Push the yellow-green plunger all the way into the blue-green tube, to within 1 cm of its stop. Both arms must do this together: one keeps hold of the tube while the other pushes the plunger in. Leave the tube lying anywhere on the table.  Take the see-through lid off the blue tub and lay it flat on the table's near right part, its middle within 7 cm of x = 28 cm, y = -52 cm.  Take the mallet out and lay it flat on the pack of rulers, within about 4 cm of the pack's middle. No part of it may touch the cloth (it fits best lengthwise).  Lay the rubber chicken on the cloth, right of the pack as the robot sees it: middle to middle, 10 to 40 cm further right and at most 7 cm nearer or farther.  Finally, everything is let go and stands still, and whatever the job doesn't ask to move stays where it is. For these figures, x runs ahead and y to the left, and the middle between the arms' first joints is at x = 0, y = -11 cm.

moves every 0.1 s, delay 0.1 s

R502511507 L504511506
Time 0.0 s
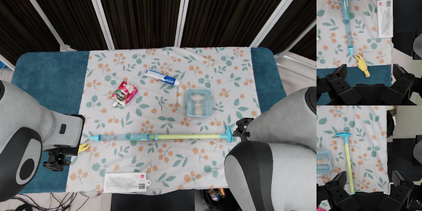C568 R562646270500600496497496400085e559559154 L438647272500600496495496400085e434559157

R505523514 L509522512501499500500
R507535521501499500495 L513534518
R509545525499498500495 L518544520500498500500
R511550526498498500493 L520549521498497500500
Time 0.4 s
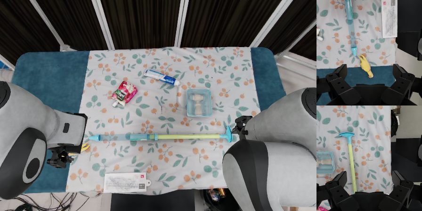C568 R563651274500600500497500400080e559557159 L439652275499600499495499400085e435557161

R512551527498498500500 L522550522498496499500
R513550528498498499495 L522549522498496499495
R514549527 L522548523498496498495
R514548526498498499494 L522548522499497498494
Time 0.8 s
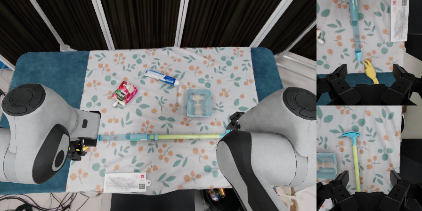C568 R564664282499600500498500400075e560553172 L444664282498600500497500400080e436553173

R514547526499497499500 L521547521499497498500
R514547527499497499495 L521548520499496498500
R514548527499497499500 L520548520499496498500
R513549525499498499495 L519549519499496498500
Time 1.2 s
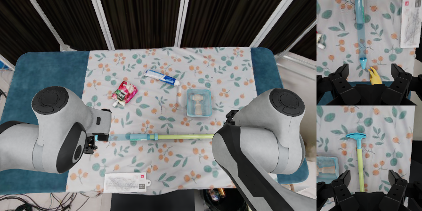C568 R567674287499600501500501400070e561551185 L448675287499600501498501400079e437551185

R512550524 L518549518498496499500
R509538517 L515537514498497499500
R508536514 L513535512498497499500
R506532512 L510531511
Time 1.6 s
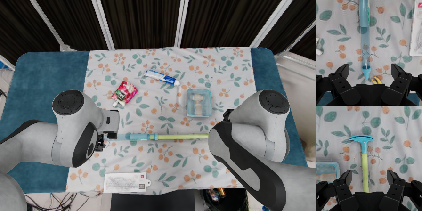C568 R569686293500600501500501400066e561552199 L451686291499600501500501400079e438551198

R506529511 L508529510
R505526509 L507526508
R505524507 L506524506
R504521506 L505522505
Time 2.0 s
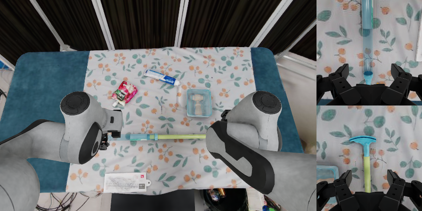C568 R569693295500600501501501400066e562553207 L453693293501600500501500400079e438553207

R504519505 L504519504
R503518505 L503518504
R503517505 L503517504
R503517504 L503517504
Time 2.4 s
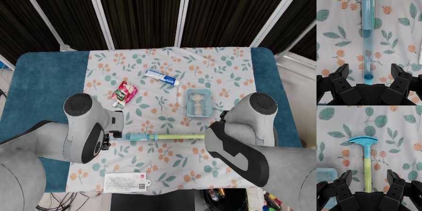C568 R570697295500600501501501400066e562554211 L453697293501600500502500400079e438554211

R503518504 L503517504
R503515504 L503515504
R503512504 L502512503
R503509504 L502509503
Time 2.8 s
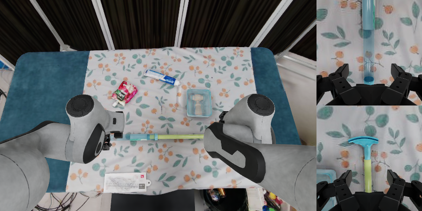C568 R570699295501600501501501400066e562555213 L454699293501600500502500400079e439554213

R502508503 L502508503
R502507503 L502507503
R502507502 L502507503
R501506502 L502507502
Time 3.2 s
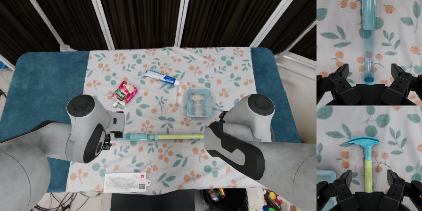C568 R570700296500600500501500400066e562555215 L454700293500600500502500400079e439554214

R501503501 L502506502
R500501501 L501504501
hold
R499498500
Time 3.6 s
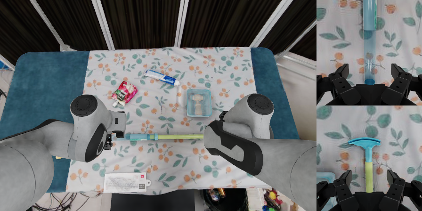C568 R571702296500600500501500400066e562556217 L454702294500600499502499400079e439555216

R499498499 L499497500
R499498499 L499497499
R499498499 L499497499
R499498499 L499498499
R499498499 L499498499
R499498499 L499498499
R499498499 L499498499
R502511500500499500500 L502510498
R505523501 L505523498
R505533501 L505533498
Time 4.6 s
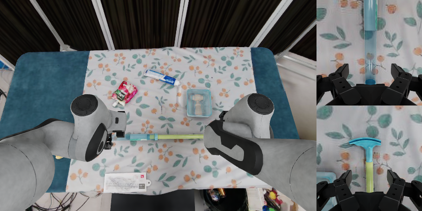C568 R571702297500600500501500400066e562556218 L454702294500600500502500400079e439556218

R505542499 L505541497
R504540499 L504540496
R502535499 L502535498
R501523501499499500460 L501523500499500500460
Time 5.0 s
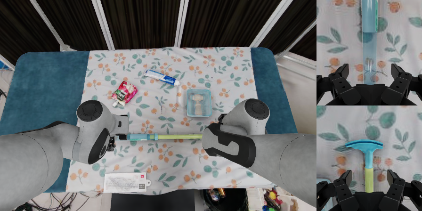C568 R572712296500600500502500400066e563559224 L456711293500600500502500400079e439558225

R500513504500499500460 L500514502500499500460
R500506505500499500460 L500507504500499500460
R500503505500500500460 L500504504500500500460
R500503504500500500468 L499504504500500500460
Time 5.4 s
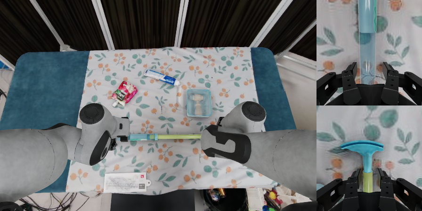C568 R572714296500600500502500400022e563561228 L456714293500600500502500400037e440560228

R499504502500500500478 L499505503500500500463
R499505501499500500482 L499505502499500500472
R500505501499500500482 L500505501499500500472
R500504501499500500482 L500505501499500500472
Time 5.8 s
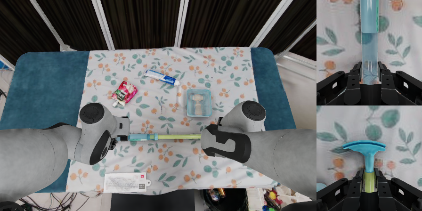C568 R572714297500600501502501400018e563561228 L456713293500600500502500400028e440560228

R500504500 L500505501
R500504500 L500505501
R500504500 L500505501
R500504500 L500505500
R500499500 L500500500
R500494500 L500494500
R493491500 L500492501
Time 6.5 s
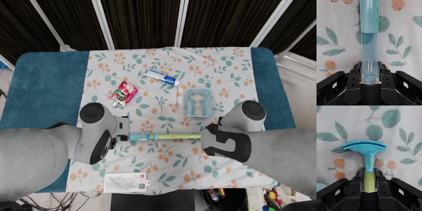C568 R572714297500600500502500400018e563561228 L456713294500600500502500400028e440560228

R486489500 L499490501
R476490501 L499490502
R467490501 L499491503
R461491503 L499492504
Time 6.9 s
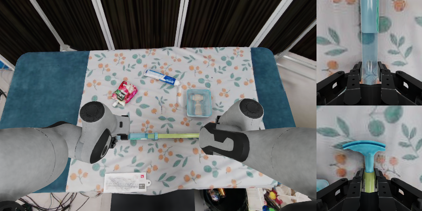C568 R568713298499600500503500400018e562561228 L456713295500600501502501400028e440560228

R459491504 L499492506
R459491505 L499493507
R461492506 L499494507
R462493505 L499496507
